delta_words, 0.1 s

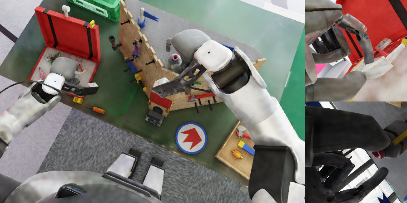R 62 621 277, 14 99 1, -38 4 92, 46, tips 97 88 121, 81 170 119, 44 105 59, 26 112 67, 5 111 69. L -329 929 359, -28 93 22, -37 11 -92, 12, tips 46 -111 134, 37 -143 127, 12 -108 69, -7 -113 76, -29 -111 74. Camera 974, 0 97 24, 100 0 0

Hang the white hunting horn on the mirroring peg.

R right 14 up 8 away 2 tipaway 1 cw 3 tipleft 1 open 5t500501500i500500500 L right 6 up 8 near 4 tipaway 2 cw 3 tipright 2 close 12t500500500
